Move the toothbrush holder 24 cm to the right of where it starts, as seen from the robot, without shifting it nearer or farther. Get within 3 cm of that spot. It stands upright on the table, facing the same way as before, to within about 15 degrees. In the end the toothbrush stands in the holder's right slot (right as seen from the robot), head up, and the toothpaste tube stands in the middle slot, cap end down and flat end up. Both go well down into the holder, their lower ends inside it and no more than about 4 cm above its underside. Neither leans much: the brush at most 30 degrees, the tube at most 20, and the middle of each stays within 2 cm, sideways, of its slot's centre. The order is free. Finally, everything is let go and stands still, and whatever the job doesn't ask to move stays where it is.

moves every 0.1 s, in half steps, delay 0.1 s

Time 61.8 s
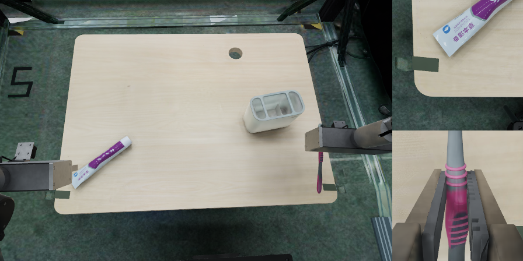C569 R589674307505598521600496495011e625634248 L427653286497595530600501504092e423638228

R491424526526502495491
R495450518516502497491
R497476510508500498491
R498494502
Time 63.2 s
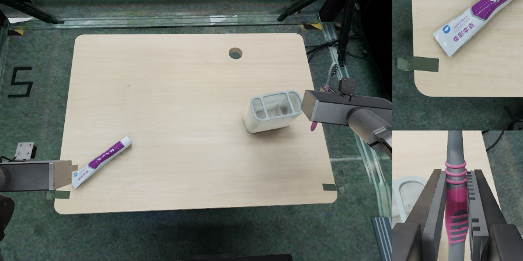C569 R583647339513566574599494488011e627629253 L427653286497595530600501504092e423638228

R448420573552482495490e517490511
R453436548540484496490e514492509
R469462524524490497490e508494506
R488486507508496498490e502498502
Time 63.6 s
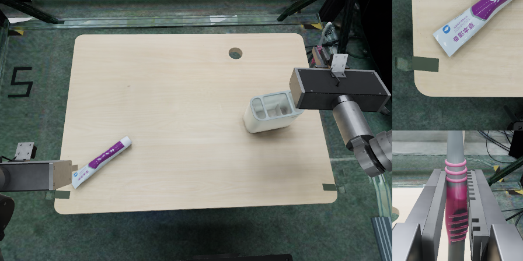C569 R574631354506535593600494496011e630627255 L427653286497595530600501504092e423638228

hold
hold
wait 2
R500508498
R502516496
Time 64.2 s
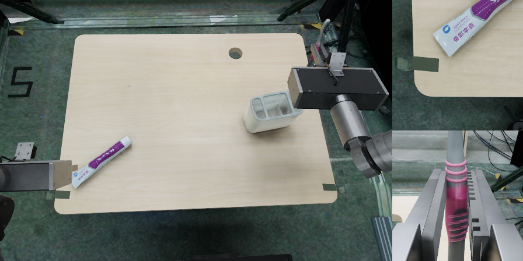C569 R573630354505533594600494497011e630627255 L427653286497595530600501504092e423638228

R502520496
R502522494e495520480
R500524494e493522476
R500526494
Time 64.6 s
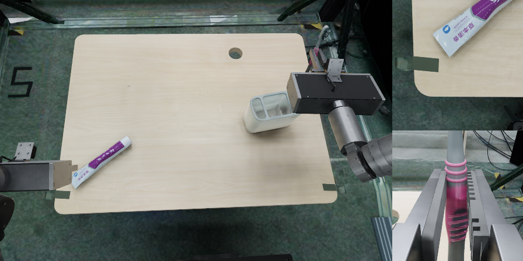C569 R574635353505533594600493497011e631630253 L427653286497595530600501504092e423638228

R502524492
R502524492
R500524494
R500524494
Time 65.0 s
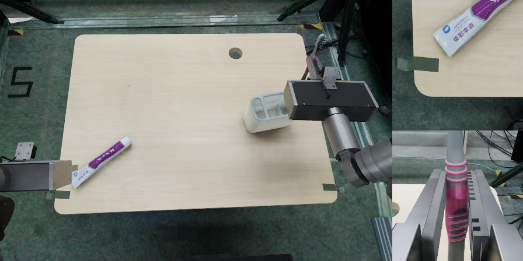C569 R573640352505533594600494497011e631633250 L427653286497595530600501504092e423638228

R502524494
R502524494
R502524494
R502524494
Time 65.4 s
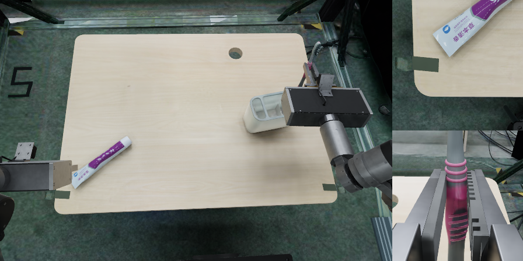C569 R574645351505533594600494497011e632635247 L427653286497595530600501504092e423638228

R502524494
R500524492
R500522494
R502524494
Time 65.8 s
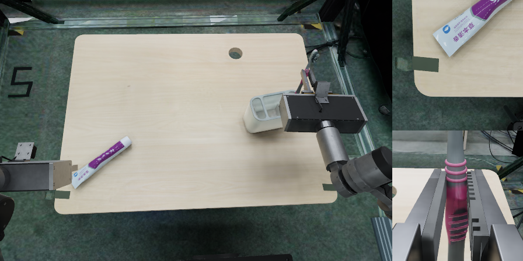C569 R574650349505533594600494497011e632636245 L427653286497595530600501504092e423638228

R502524494
R502524494
R502524494
R502524494e495514480
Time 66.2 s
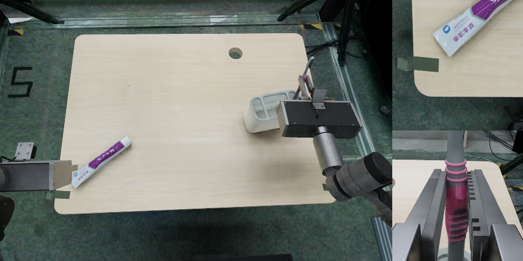C569 R574655348505533594600494497011e633638243 L427653286497595530600501504092e423638228

R502524492e495514478
R502526492
R500524494
R500522494
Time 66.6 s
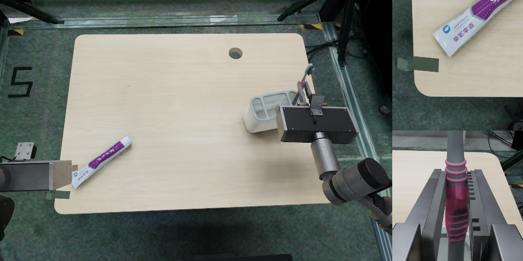C569 R575660347505533594600493497011e633640239 L427653286497595530600501504092e423638228

R500522494
R502524494
R502524492e493512478
R500524492e491514476
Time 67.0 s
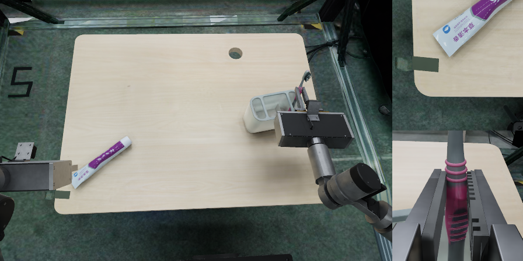C569 R576665345505533594600493497011e633641237 L427653286497595530600501504092e423638228

R500522494
R500516496
R500512496
R500510496
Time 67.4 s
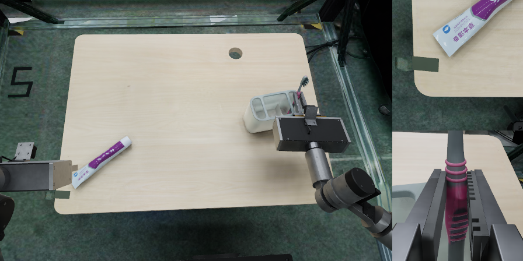C569 R576669344505533594600493497011e632643234 L427653286497595530600501504092e423638228

R500506498500500500516
R500502500500500500516
R500500500500500500511
hold
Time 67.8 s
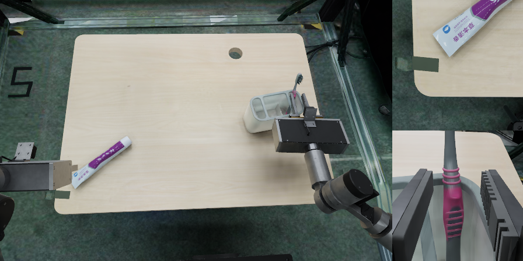C569 R576671344505533594600493497026e632643233 L427653286497595530600501504092e423638228

hold
hold
R501494490
R499486478
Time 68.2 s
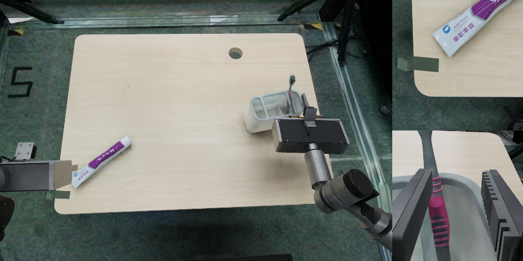C569 R576670344505533594600493497026e632643233 L427653286497595530600501504092e423638228

R502472462
R507462450e512512469
R528456455500500500505e530510470
R550452463500500502505
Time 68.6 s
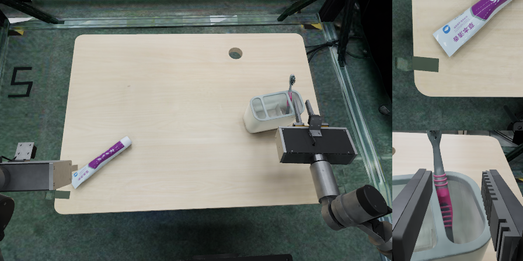C569 R576663335504533594600493498027e635645229 L427653286497595530600501504092e423638228

R570450474500502500506
R577448480
R579448480500500500505
R581448480
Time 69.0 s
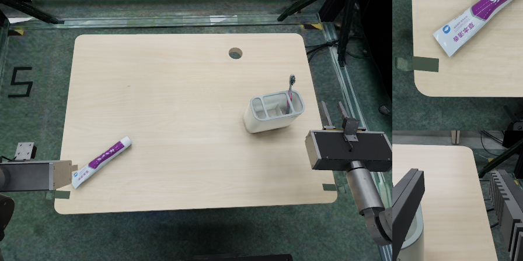C569 R591652329505533594600494497035e648644225 L427653286497595530600501504092e423638228

R579450482
R575450482
R555464487
R538476492
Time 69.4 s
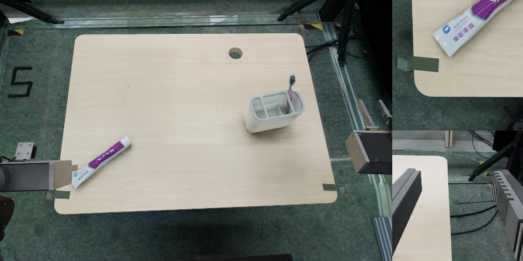C569 R607641325505533594600494497037e662640222 L427653286497595530600501504092e423638228

R518488495
R506498498
hold
hold
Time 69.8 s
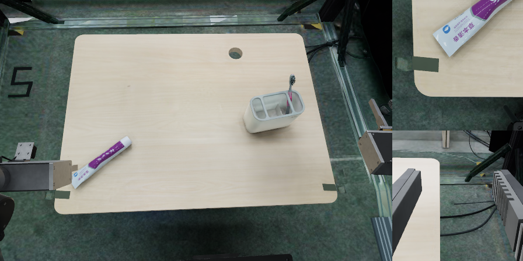C569 R610639324505533594600494497037e665638221 L427653286497595530600501504092e423638228

L498502502500496498500e500500500
L496506504498486492500e504502498
L494512508499474484500e510502499
L493518512497460478500e514504497
L491524512495450472500e516504497
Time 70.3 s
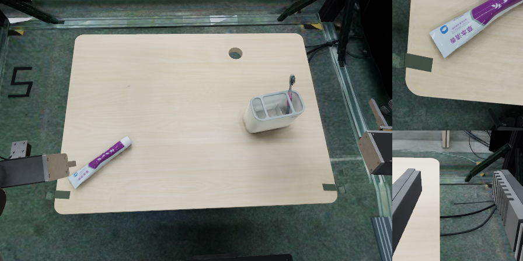C569 R610639324505533594600494497037e665638221 L426655287501596529598493520092e424638227

L489530511494442466500e520506495
L487538511492434460500e524506493
L489542511490428455500e526506493
L494546508487424451500e528506494
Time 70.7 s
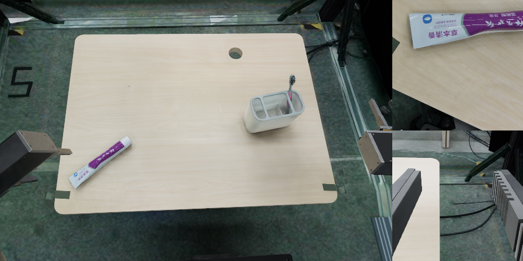C569 R610639324505533594600494497037e665638221 L423662290514595527572471563092e429640226

L496550504485422449500e530506494
L498552502483424449500e532506492
L502552498481426447500e530504494
L508550498481428449500e532504494
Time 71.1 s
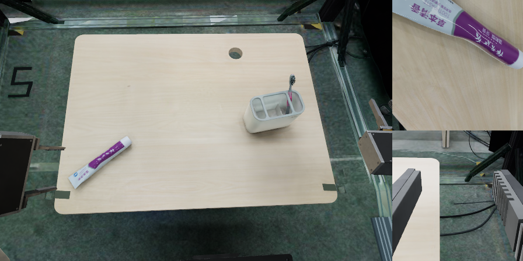C569 R610639324505533594600494497037e665638221 L422674290534589529510466593092e435641225

L510548497481434451500e532504494
L512544495482440455500e528502494
L512538495484450461500e524502493
L512532495486460467500e518500497
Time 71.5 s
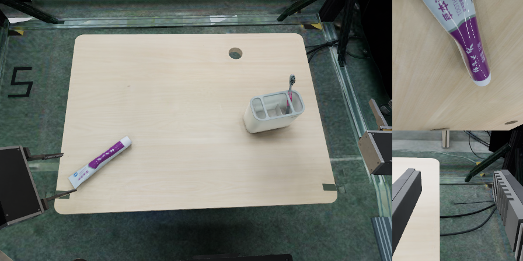C569 R610639324505533594600494497037e665638221 L424684290548579537455486588092e442641223

L510522497489470475500e514500499
L506512498495484486500e508500498
L502506500498494494500e502500500
hold
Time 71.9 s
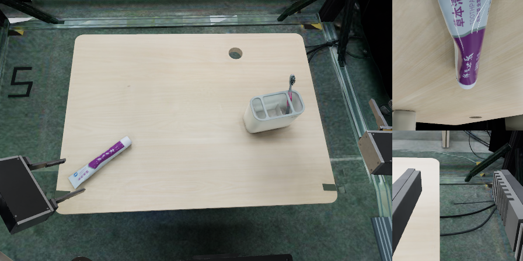C569 R610639324505533594600494497037e665638221 L426688289552574542438500578092e444641223

hold
hold
hold
L502506504500500500491
L506512508500500500491
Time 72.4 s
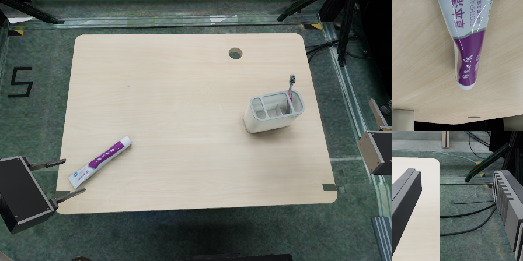C569 R610639324505533594600494497037e665638221 L426688289553574542437500578090e445641223

L507516510500498500488
L507518510500496500490
L507518510500498500487
L507518510500498500490
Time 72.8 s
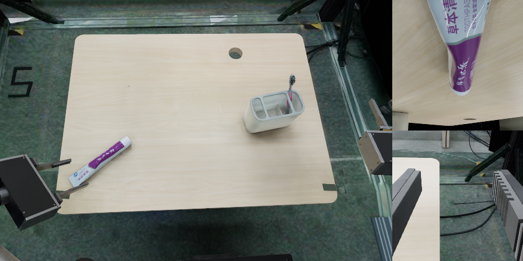C569 R610639324505533594600494497037e665638221 L428691292552574543436500577075e446642223

L507518510500498500489
L507518512500498500492
L509518511500498500493
L509518511500500500495
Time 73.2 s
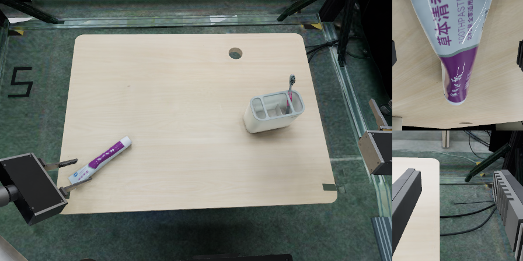C569 R610639324505533594600494497037e665638221 L429695295551574544434501575062e447642222

L512518509500500500495
L512518509
L510514509
L508512506
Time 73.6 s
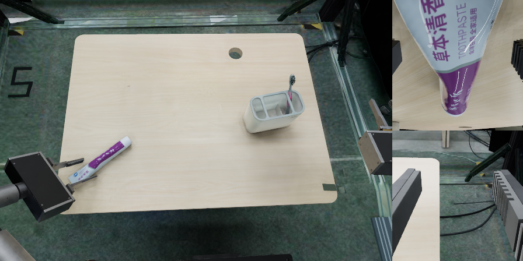C569 R610639324505533594600494497037e665638221 L432699297551574544434501575057e449642222

L506510506
L506508504
L504504502500500500460
L500500500500500500460
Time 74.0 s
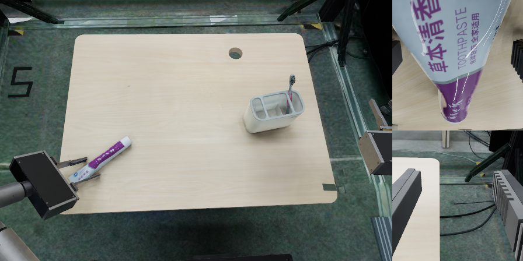C569 R610639324505533594600494497037e665638221 L433701298551574544434501575052e449642222

L500500500500500502460
L500500500500502500467
L500500500500502500467
L500500500500500500467
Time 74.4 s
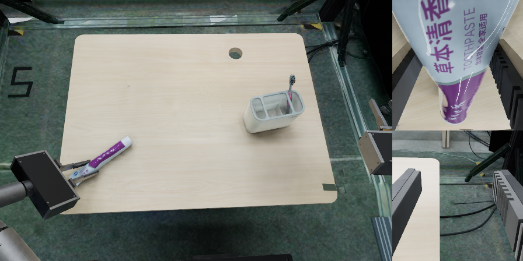C569 R610639324505533594600494497037e665638221 L433701298551574544435501576034e449642222

L508486502500502502490
L516470505502506504490
L546456510508514506490
L571444520511520511490
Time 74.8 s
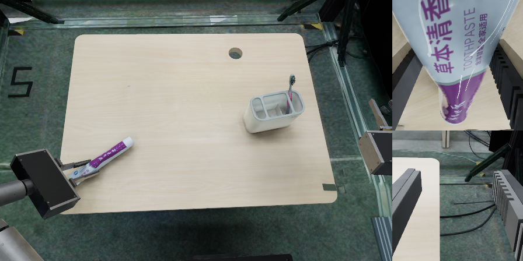C569 R610639324505533594600494497037e665638221 L436697298551575543437498578034e452641223

L585444525513526513490
L591444527515528515490
L593444527515528515490
L593444525515528513490
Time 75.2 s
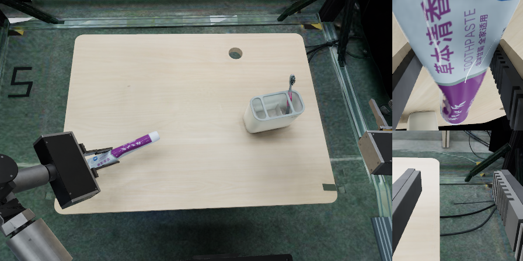C569 R610639324505533594600494497037e665638221 L454685303551576541454483587034e463638224

L593446525515528515490
L593446525515528515490
L589446525513526515490
L591444525513526515490
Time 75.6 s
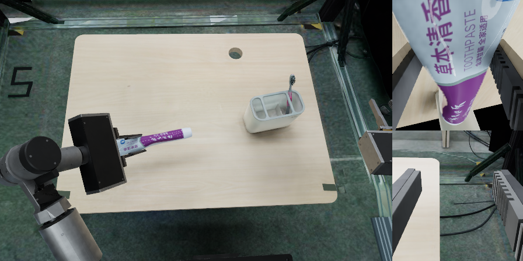C569 R610639324505533594600494497037e665638221 L474673309550577539476469592034e473634225

L591444525515528515490e510494507
L587448525515526515490e495498510
L563462519511520511490
L541476512506514506490
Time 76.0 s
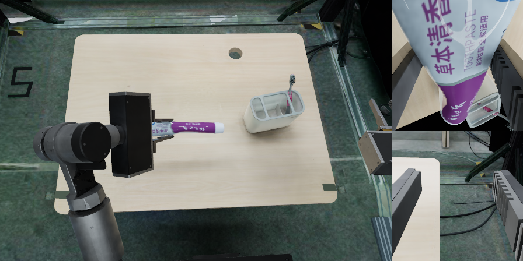C569 R610639324505533594600494497037e665638221 L492661314550578538498457590034e476632226

L520486507504506504490
L506496502e488506501
Le486508501
hold
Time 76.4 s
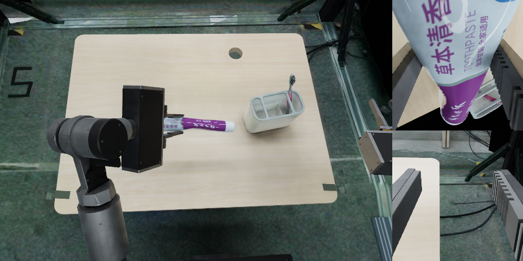C569 R610639324505533594600494497037e665638221 L496659315549578538502455589034e476631228

hold
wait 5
L506494504502504502490e498498506
L523482521514516507490e495494512
L546464541527530515490e493492520
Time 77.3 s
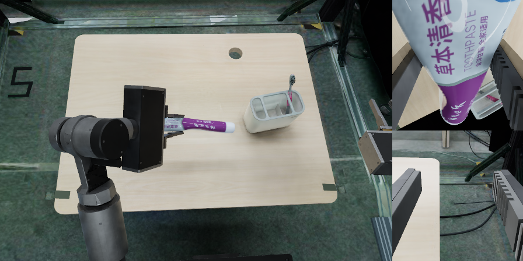C569 R610639324505533594600494497037e665638221 L498658316549578538506453588034e475631228

L569448552539542522490e490486530
L589438557549552529490e488482535
L605432556554560537490e488476541
L616434548558564541490e488470545
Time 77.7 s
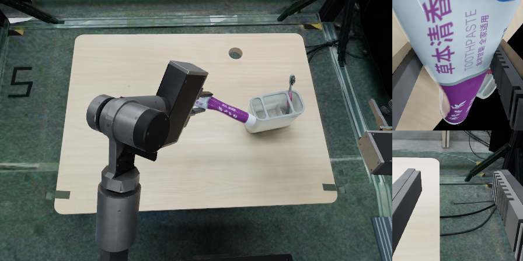C569 R610639324505533594600494497037e665638221 L514647327549574545544434561034e473628234

L622440537562568545490e488468543
L623450523561568549490e488466543
L615464514561566549490e488464541
L600478507557560549490e490466536
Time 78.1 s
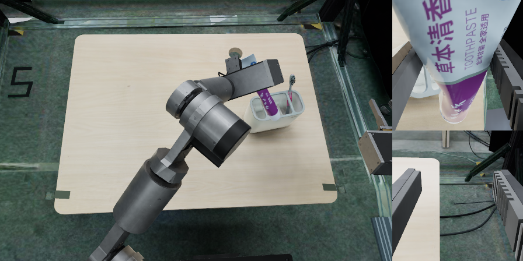C569 R610639324505533594600494497037e665638221 L541635334550569553583444495034e471621244

L584492502552554547490e492466532
L568502500546548542490e493470528
L550504501536538536490e493474522
L532508500527528527490e497480516
